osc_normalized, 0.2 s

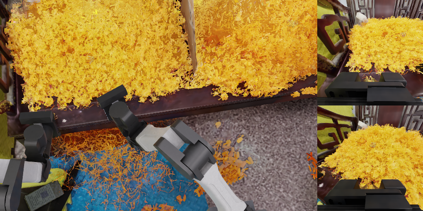R 481 25 314, 88 35 -31, 37 -93 0, 16. L 451 225 314, 94 -10 -33, -10 -99 0, 14. Camera -71 -56 1562, 37 -6 -93, -17 -99 0

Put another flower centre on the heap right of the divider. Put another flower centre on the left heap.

[-0.018, -0.004, 0.146, 0.006, -0.022, -0.007, 1.00, 0.002, 0.001, 0.066, -0.007, -0.023, 0.000, 1.00]
